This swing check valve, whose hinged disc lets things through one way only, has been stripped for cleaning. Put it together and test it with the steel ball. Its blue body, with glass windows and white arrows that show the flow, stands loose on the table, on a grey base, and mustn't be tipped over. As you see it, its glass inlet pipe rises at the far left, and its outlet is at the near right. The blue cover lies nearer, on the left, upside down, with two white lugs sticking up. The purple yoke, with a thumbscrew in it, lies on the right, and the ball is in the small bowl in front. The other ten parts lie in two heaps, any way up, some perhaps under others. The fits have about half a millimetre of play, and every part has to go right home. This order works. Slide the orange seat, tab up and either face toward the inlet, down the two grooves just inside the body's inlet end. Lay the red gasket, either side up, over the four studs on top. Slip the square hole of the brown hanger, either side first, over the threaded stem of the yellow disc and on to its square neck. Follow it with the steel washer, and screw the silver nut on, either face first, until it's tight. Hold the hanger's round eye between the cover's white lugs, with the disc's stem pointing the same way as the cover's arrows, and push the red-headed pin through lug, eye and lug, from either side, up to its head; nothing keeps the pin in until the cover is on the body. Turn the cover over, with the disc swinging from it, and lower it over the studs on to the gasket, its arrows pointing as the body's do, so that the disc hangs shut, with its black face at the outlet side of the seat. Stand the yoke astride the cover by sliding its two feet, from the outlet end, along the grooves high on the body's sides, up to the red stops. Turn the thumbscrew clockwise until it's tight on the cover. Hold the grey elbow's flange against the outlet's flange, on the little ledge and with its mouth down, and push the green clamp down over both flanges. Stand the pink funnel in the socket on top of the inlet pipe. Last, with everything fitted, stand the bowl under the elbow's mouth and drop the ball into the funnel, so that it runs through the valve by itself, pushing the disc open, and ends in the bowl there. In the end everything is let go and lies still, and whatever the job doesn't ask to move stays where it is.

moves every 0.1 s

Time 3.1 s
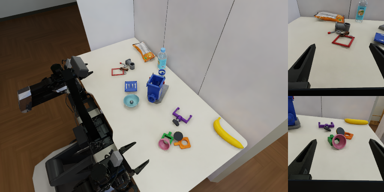C551 R496679319581492558557491419098 L410682459583499556555493417098

R503495501498500505500 L502493500498501504500
R505491502495500510500 L504485501495501509500
R509487505492500514500 L510478504493502514500
R512486507492501517500 L515478506491502517500
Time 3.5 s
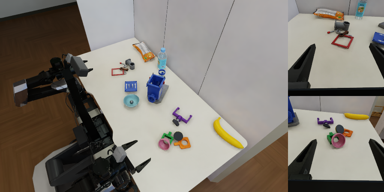C551 R499675320582507557558492419098 L412675459584511554555494416098

R516487510491501518500 L521480509490502518500
R519488511490501518500 L524482514490501519500
R521491513491501518500 L528486517490501519500
R522493514491501518500 L532489517490502518500
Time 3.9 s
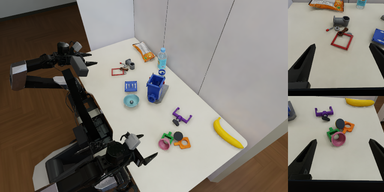C551 R506670324578533553558495418098 L421667464579536549554496416098

R515497509494501512500 L523497510493502513500
R516499510494501510500 L524501511494501512500
R518500512493501513500 L529501513493502514500
R517500513494500512500 L527499513493502511500
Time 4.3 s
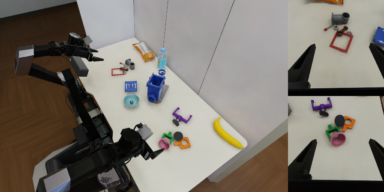C551 R513669328572549548557496418098 L431665469573552544553498415098

R518503512494500511500 L527506514493502512500
R519505513494501512500 L530509515493501513500
R520505512494501512500 L530508515494501512500
R520508512493501512500 L530514514494502513500
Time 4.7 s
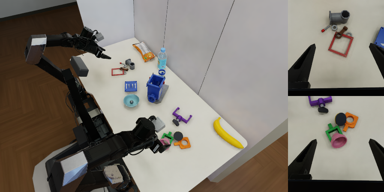C551 R519670332565562544557498418098 L440666473567564539551498414098

R521509513493501512500 L531516514493502513500
R521510514493501512500 L531517514493502512500
R519512513494501511500 L528519513494502511500
R517512511495501509500 L523519510495501510500
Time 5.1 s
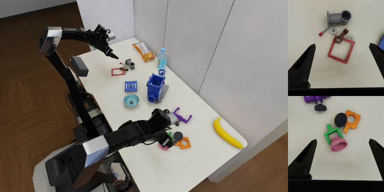C551 R527674337555575537557499418098 L452672479556576531550499413098

R514511509495501508500 L519518508496501508500
R511509507496501507500 L516514506497501507500
R508507505497501505500 L511510504498501505500
R506506504498501504500 L509508503498501504500
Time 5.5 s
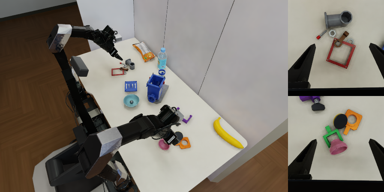C551 R531677339549581533556499417098 L457676482551582528549499413098

R505506504498501504500 L507508502498501503500
R505506504498501503500 L507507502499501503500
R505506503498501503500 L506507502499501503500
R504505503498501503500 L506506502
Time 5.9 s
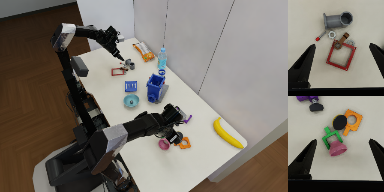C551 R533678340547583530555499417098 L460678483548583527548500412098

R504505503498501503500 L506507502498500503500
R503505503499500503500 L505506501
R502504502 L503504500
R501503501 L501502499
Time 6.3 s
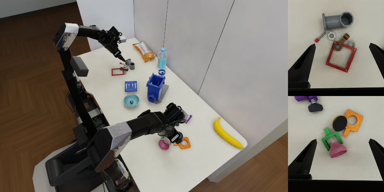C551 R534679341545584529555499417098 L461680483546585525548500412098

hold
hold
hold
hold
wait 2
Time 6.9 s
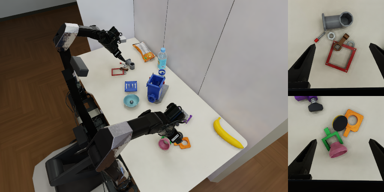C551 R534680341544585529555500417098 L461680483546585525548500412098

hold
hold
R499496499498497502464
R498492497496494503464
R503495499494491504478
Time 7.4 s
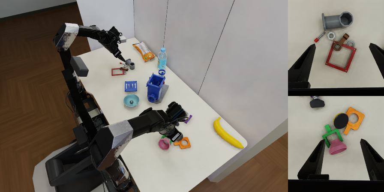C551 R533678341540587528561498421064 L461680483546585525548500412098

R507500502493488506500
R510506504493487507500
R511509504493487507500
R510511503494486508500
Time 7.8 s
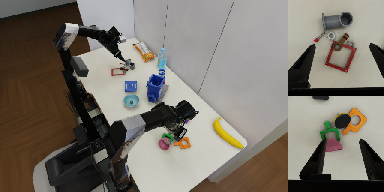C551 R536680343526593526576497436062 L461680483546585525548500412098

R511512504495486508500
R512514503496487508500
R511516503496486508500
R510516502497488507500
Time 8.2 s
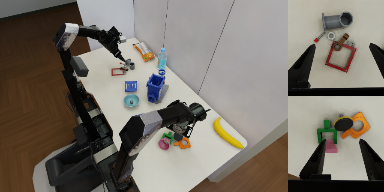C551 R540686344510597524588503453062 L461680483546585525548500412098

R508515503498491506500
R506512502499493505500
R504510502500495503500
R503509501
